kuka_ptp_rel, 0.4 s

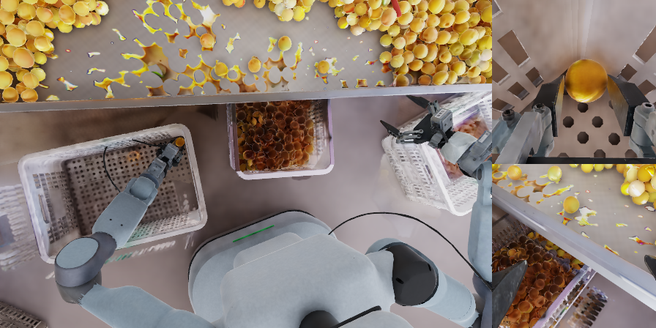R joints -133 51 109 123 51 -34 -51, 304 -447 531, 75 30 -59, 39 -92 3, 101. L joints 14 -48 86 -67 -64 -14 3, 444 142 29, 43 -55 -71, -79 -61 0, 37. Camera 348 91 1318, -6 -13 -99, -34 -93 15

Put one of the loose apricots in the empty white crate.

L: PTP_REL {A1 -0.01, A2 0.24, A3 -0.13, A4 -0.31, A5 0.06, A6 0.16, A7 0.02}
L: GRIP(49.7)
